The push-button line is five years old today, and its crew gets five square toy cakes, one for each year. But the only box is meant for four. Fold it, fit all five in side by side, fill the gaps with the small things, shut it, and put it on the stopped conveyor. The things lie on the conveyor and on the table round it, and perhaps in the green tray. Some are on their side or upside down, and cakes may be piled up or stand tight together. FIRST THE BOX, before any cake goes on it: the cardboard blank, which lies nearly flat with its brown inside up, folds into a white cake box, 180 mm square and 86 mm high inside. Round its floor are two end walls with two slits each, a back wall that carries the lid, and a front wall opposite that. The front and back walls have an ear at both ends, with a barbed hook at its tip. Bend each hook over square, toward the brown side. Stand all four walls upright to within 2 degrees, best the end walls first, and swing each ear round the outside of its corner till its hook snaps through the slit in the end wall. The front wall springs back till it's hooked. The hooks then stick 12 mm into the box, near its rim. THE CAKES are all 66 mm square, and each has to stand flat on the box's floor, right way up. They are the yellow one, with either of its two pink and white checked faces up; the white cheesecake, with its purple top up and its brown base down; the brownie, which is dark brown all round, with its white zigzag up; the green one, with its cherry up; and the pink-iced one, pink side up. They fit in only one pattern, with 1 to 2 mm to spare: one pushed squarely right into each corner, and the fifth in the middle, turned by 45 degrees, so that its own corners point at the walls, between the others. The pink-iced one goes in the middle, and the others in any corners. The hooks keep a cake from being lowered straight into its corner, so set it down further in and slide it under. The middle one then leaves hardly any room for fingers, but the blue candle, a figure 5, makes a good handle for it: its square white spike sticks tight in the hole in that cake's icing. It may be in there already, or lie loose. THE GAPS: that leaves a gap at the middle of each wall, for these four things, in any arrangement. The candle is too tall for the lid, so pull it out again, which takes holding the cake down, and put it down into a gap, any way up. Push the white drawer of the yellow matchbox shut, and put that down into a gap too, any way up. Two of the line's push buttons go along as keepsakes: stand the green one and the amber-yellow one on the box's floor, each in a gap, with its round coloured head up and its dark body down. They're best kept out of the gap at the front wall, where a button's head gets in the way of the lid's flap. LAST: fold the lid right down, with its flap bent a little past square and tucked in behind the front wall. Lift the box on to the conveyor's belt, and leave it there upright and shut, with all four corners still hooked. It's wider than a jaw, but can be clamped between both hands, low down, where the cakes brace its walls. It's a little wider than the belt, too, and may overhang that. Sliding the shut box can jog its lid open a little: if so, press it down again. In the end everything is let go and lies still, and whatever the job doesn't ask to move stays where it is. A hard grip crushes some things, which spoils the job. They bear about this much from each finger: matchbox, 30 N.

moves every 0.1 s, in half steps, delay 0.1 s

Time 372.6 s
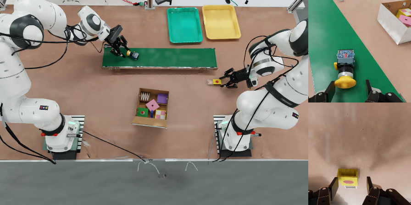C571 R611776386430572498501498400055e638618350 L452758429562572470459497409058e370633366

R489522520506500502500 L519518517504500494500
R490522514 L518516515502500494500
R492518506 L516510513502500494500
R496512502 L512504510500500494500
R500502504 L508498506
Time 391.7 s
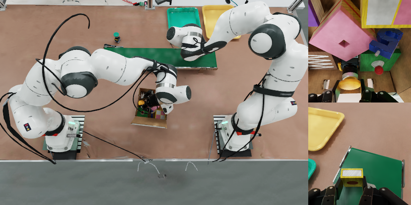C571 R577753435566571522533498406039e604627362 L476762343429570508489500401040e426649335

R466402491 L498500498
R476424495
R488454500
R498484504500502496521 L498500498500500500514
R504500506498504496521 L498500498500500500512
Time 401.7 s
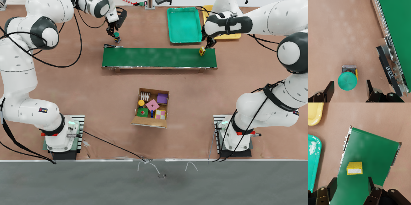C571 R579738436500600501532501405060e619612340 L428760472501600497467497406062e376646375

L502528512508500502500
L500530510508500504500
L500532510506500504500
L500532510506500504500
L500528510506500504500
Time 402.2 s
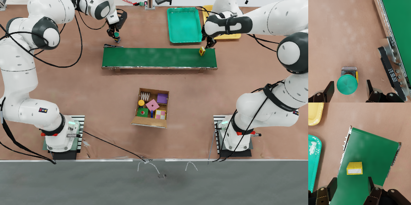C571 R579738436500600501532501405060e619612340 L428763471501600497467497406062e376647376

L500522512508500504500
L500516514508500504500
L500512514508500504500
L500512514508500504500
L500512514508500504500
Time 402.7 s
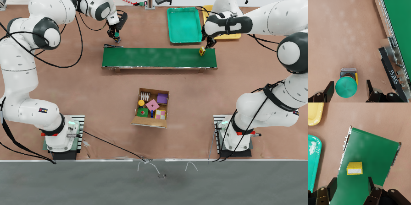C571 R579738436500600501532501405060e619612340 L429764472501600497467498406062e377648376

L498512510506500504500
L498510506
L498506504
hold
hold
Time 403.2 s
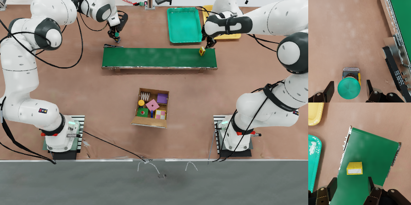C571 R579738436500600501532501405060e619612340 L428766473499600500467499406062e377649377

hold
hold
hold
L500498500500500500464
L500498500500500500464
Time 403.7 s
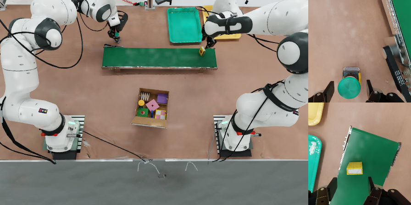C571 R579738436500600501532501405060e619612340 L428766473499600500467499405061e377649377

L500498500500500500465
L500498500500500500482
L500498498500500500485
L500498498500500500485
L500498498500500500485
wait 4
L500466500
L500436500
L506402486
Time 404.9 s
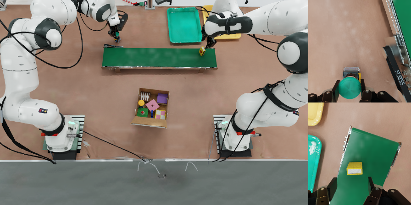C571 R579738436500600501532501405060e619612340 L429764474500600501467501405040e377647375

L511380468
L528372433496498500490
L541376403494496498490
L552388376494494498490
L555398362492494498490
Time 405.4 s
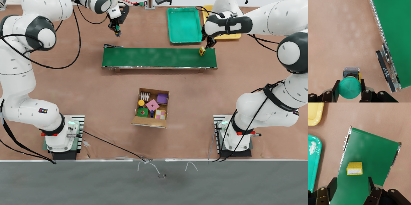C571 R579738436500600501532501405060e619612340 L435743468499600503468502405040e378637368

L549418366492494500490
L540434377494494500490
L536448387494494498490
L523466413494494498490
L525470415492494498490
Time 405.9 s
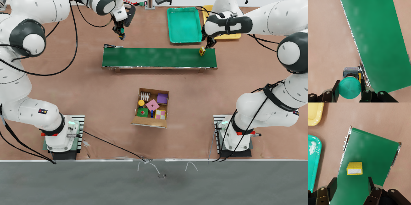C571 R579738436500600501532501405060e619612340 L445730450498600503471502404040e379626356

L529472413492494496490
L539470403492494496490
L531472417494496496490
L533470413496496498490
L533470409496496498490
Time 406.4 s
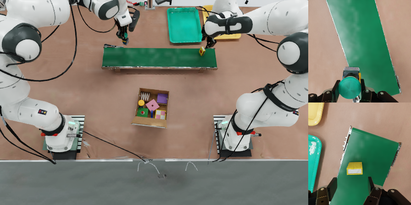C571 R579738436500600501532501405060e619612340 L452727438498600502473502404040e380621350

L539470401494494498490
L531474415494496496490
L531476415494496498490
L531478411494494498490
L537476403494494498490
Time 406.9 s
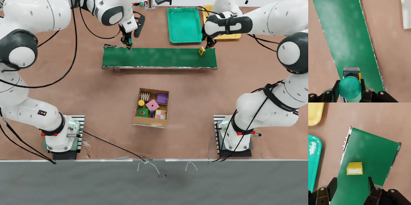C571 R579738436500600501532501405060e619612340 L460724425498600502475502403040e381618343

L529480417494496498490
L531478413496496498490
L531480411494494498490
L537480403494494498490
L529482417494494498490
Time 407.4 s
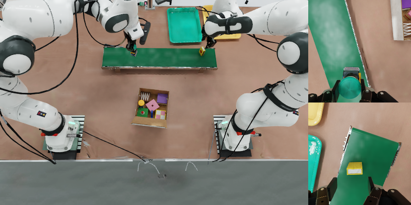C571 R579738436500600501532501405060e619612340 L468722412498600502477502403040e382616338

L529484415494496498490
L529484411494494498490
L535484403494494498490
L527484419496496498490
L529486417496496498490
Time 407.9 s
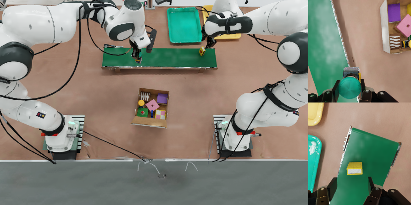C571 R579738436500600501532501405060e619612340 L476721399499600502479502402040e383615333

L531488415496494498490
L537490407494494498490
L529490421494496498490
L531492419494496498490
L531494417494494498490
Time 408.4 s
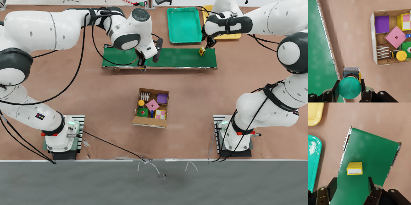C571 R579738436500600501532501405060e619612340 L483721386499600502481502402040e385614330

L537496407494494498490
L529496423496494498490
L531500421496496498490
L535504421496496498490
L541510415496496498490
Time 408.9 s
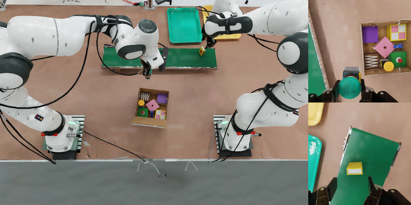C571 R579738436500600501532501405060e619612340 L490721372498600502484501401040e387614328

L534508431
L538518433496496498490
L542528433
L549538428
L542536441496498498490
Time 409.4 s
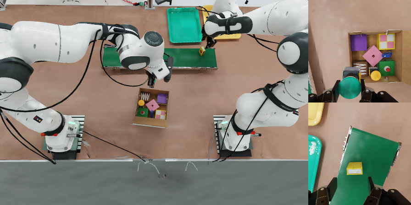C571 R579738436500600501532501405060e619612340 L496723359499600501487501401040e389615327

L544544442
L546550442496498498490
L550556436498496500490
L544546446
L546550446
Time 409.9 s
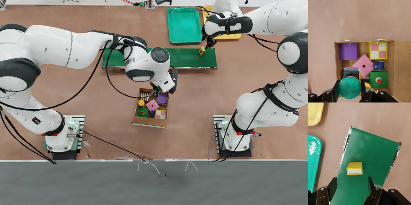C571 R579738436500600501532501405060e619612340 L502732347499600502489502401040e394617329

L548552452
L548554458496498498490
L541558471
L535556485
L530550497
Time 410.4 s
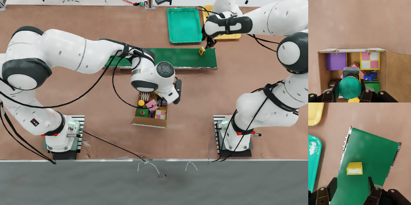C571 R579738436500600501532501405060e619612340 L507741340499600501489501401040e400622332

L524534501
L522528501
L522524501
L520522499
L520524499
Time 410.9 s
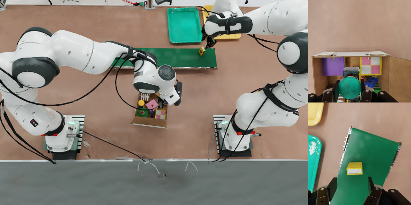C571 R579738436500600501532501405060e619612340 L508747340499600501490501401040e404625334

L520524499
L520524499
L520522499
L518518499
L518512499
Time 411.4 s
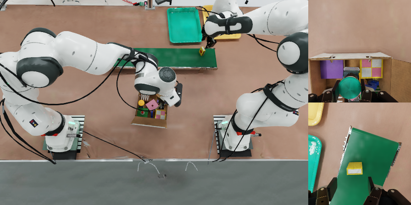C571 R579738436500600501532501405060e619612340 L509750340499600501490501401040e405626335

L516508501
L516506501
L516504501
L514504500
L512506500
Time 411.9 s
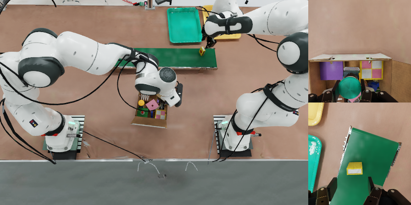C571 R579738436500600501532501405060e619612340 L510750340499600501490501401040e406627336

L508506500
L504504500
hold
hold
hold
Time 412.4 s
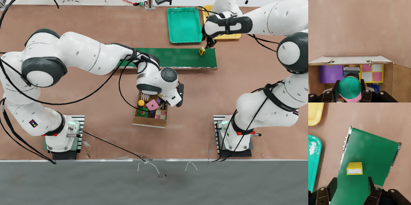C571 R579738436500600501532501405060e619612340 L511751340499600500490500401040e407628336

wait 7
R500512500 L500500500
R500522500 L504504502
R502534500 L506506502
R500542504500498502500 L508510502
R496548508 L512512502
R492552510 L514516502
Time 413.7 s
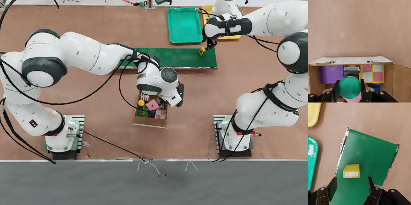C571 R581742434502600500533500406060e619613341 L511751340500600501489501401040e407628336

R490554512500498504500 L514516502
R490554512 L512514500
R490554512500496504500 L510512500
R490552512 L508510500
R488542512 L508508500
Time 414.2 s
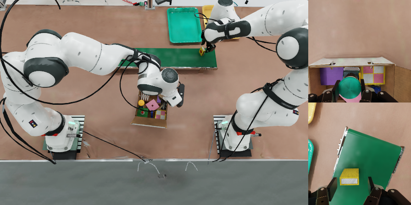C571 R581749434502600500534499406060e620615345 L512752340499600501489501401040e408629337

R488530512 L508514500
R488520512 L506518500
R488514512 L506522500
R488512512 L504522500
R490512512 L506520500
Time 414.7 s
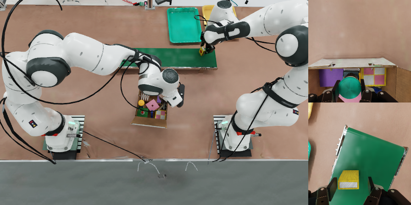C571 R581751435502600500535500406060e621616348 L512755340499600501489500401040e409630337

R490512510 L506520498
R494510508 L506518498
R496504508 L506518498
R498500508 L504514500
R498496506 L504508500
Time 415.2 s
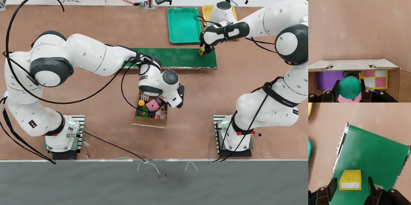C571 R580753435500600500535500406060e621616349 L512758340499600500489500401040e410631338

R500496504 L504504500
L506502500
L506502500
L504502500
R502500496
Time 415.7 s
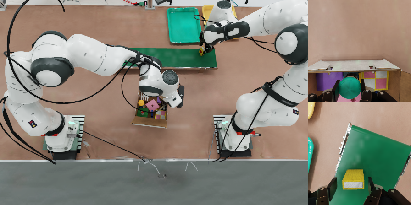C571 R579753436500600501535501406060e621617350 L513758340499600500490500401040e411632338

R502500496
R502500496
hold
L498506502
L498514504
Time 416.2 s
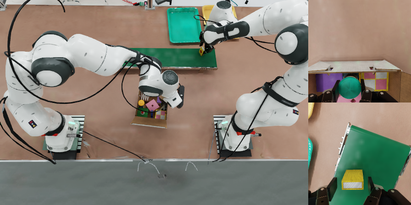C571 R580753436500600500535500406060e621617350 L513758340499600500490500401040e411632338

L498522504
L496526502
L496520500
L498518500
L498514500
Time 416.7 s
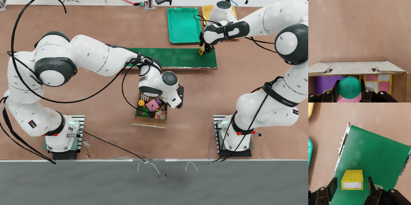C571 R580753436500600500535500406060e621617350 L513762341499600500490500401040e412634339

L498510500
L498512500
L498514500
L498514500
L498510500
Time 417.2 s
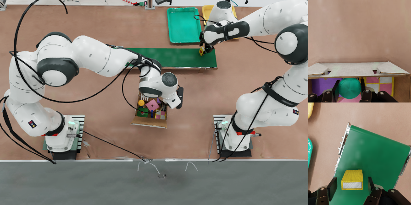C571 R580753436500600500535500406060e621617350 L513765341499600500490500401040e413635340

L498504500
hold
hold
R500498500500500500479 L498502500500502500514
R500498500500500500479 L498502500500502500511
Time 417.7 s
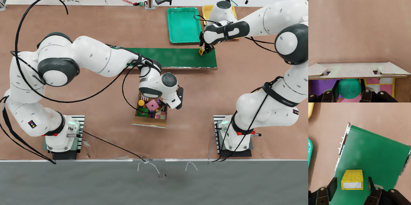C571 R580753436500600500535500406059e621617350 L513765341499600500490500401040e413635340

R500498500500500500480 L498502500500500500511
hold
hold
hold
hold
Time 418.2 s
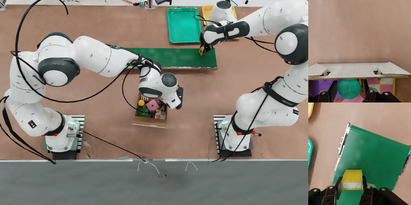C571 R580753436500600500535500406039e621616349 L513766341499600500490500401051e413635340

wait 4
R500468500 L500472498
R500438500 L500444498
R490416490500496500500 L496418500
R479406477500492502500 L486396502500496502500
R460426455500484504500 L456404508498480504500
R446448438500478504500 L427422517496464504500
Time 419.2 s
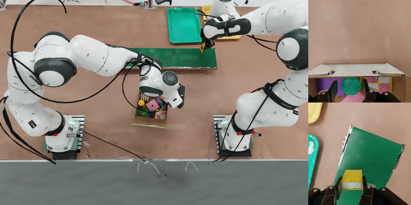C571 R577740435502600500537500407039e619613342 L515757342501600501492502400051e410632338

R460476447500482504500 L427450513496468504500
R458492440500480504500 L413470515496464504500
R452496434500478504500 L410480511496458502500
R462498449500482504500 L428484505496466502500
R454496442500480504500 L422482509498464500493
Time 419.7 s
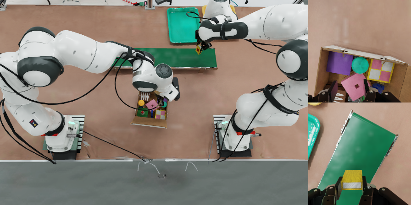C571 R568736425502600500549499413039e615611334 L504753346499600501515501401051e403625335

R448496438500478504500 L417480513498458500493
R460496449500482504500 L430480510498466500493
R454498442500480504500 L421478515498462500500
R450496438500478504500 L417478519500456500500
R460498451500482504500 L431480514500464500500
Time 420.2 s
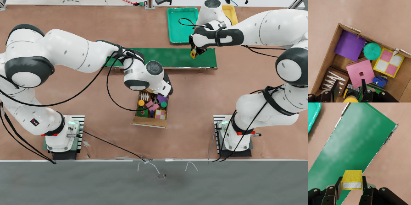C571 R559736417502600500559499419039e612610329 L494752348499600500537500407044e397620332

R454498444500480504500 L423480517500462500495
R450498438500478504500 L417480517500456498495
R462498451500482506500 L431480514500466498495
R456498444500480506500 L423480517500462498500
R450498440502478504500 L417478519500456498500
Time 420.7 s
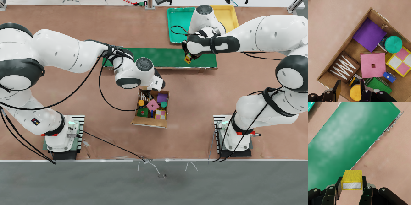C571 R550736407502600500568499427039e610609325 L483752352499600500557501418039e392616328

R462500453502482504500 L431480514500464500500
R454500446502480504500 L425480517500462500500
R448500442500478506500 L421480517500456498500
R460500455500484506500 L435482514500464498500
R454500448500482506500 L425482517502462498500
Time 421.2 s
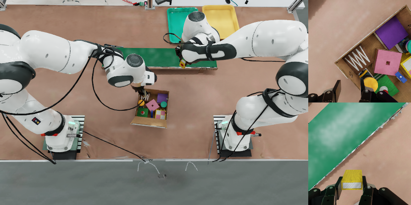C571 R541736398502600500577498436039e609609322 L473752355499600499575500434039e387613324

R448502444500478506500 L419480519502456498500
R458502454500482506500 L433482514500464498500
R452502448500480506500 L427480517502462498500
R446504444500478506500 L421480519502456498500
R456504454500482506500 L435482514502464498500
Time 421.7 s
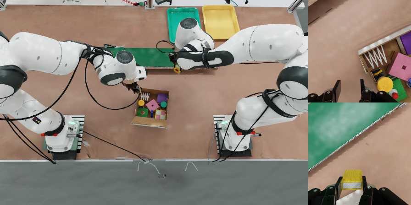C571 R532736389502600500584498445039e608609321 L463752359499600499588501453039e382611320

R448506450500480506500 L427482515502462498500
R442508448500478506500 L421482517500456498500
R451508460500482506500 L436482512500464498500
R444510456500478506500 L429482516502462498500
R436512454500476506500 L423482517502456498500
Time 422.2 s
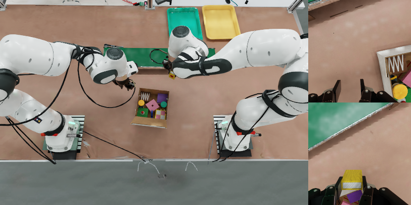C571 R525736379503600501589498455039e607609319 L452751363499600499597501474039e378609315

R443512464498480506500 L438484512502464498500
R434514456496480508500 L454484508502478498500
R426514451496478508500 L472484501502488498500
R435512462496484508500 L484484495500492498500
R430516454496482506500 L488486496500494498500
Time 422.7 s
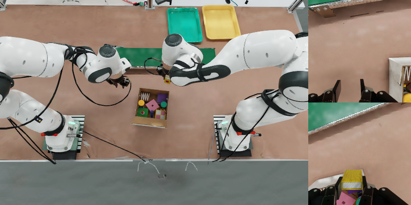C571 R516738371502600502595498469039e606610322 L446751365499600500599501487039e375608312

R424518449496480506500 L488486496
R433516458496486506500 L488488496
R428520449494484508500 L488490498
R424524445494482506500 L492492498
R436522456494486506500 L496496498
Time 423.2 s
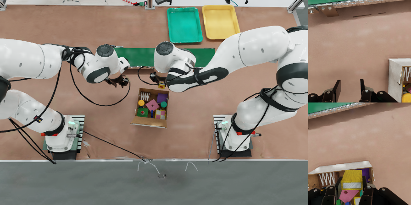C571 R508739363502600504598498481039e603612329 L445749364500600500600500490039e373608310

R436532454492488506500
R439540460492488506500
R451536472492490506500
R461546485492496506500
R472550497494500504500 L504502500
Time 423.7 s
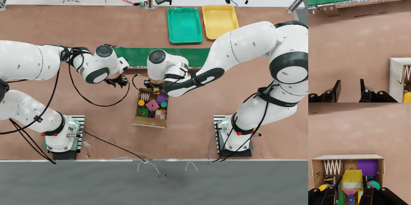C571 R501744357502600502599499489039e600615337 L444749364499600500599501489039e373608308

R478552501494500504500 L504502500
R478542497494502504500 L504502500
R478538495494502506500 L504502500
R478534495496502506500 L504502500
R478532497 L504502500
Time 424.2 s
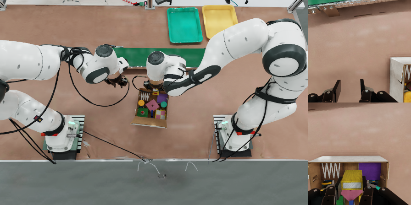C571 R501750358501600501599499489039e598618343 L444749364499600500599501489039e373608308

R480532495 L504502500
R480532495 L504502500
R480534495 L504502500
R480532495 L504504500
R480526493 L502504500
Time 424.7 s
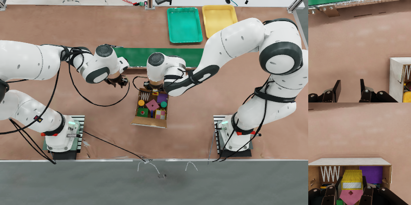C571 R501753359501600502599499489039e597619345 L444749364499600500599501489039e373608309

R480520491 L502504500
R480516491 L502504500
R482514491 L502504500
R482514491 L502504500
R484514491
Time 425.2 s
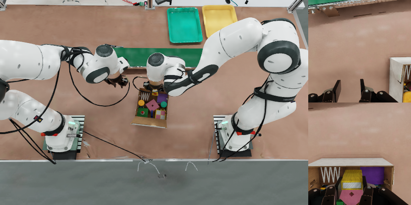C571 R500754359500600501599500489039e596620346 L445749364499600500599501489039e373608309

R490510496
R494506498
hold
hold
hold
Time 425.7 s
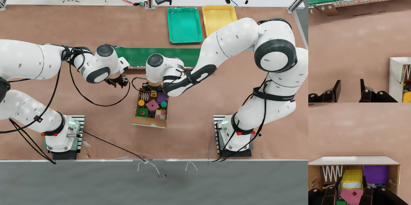C571 R498756358499600500599501489039e595621348 L445749364499600499599501489039e373608309

R502496500
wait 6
R504504500
R504510500
R504518500
R504524498
R504532496
R504536494
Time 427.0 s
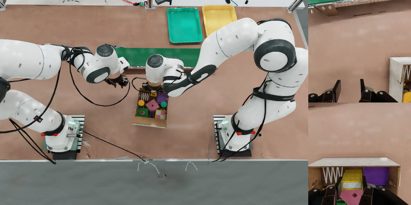C571 R498757359499600501599501489039e594622348 L445749364499600499599501489039e373608309

R504540494
R504542494
R502542494
R502540494
R502540494
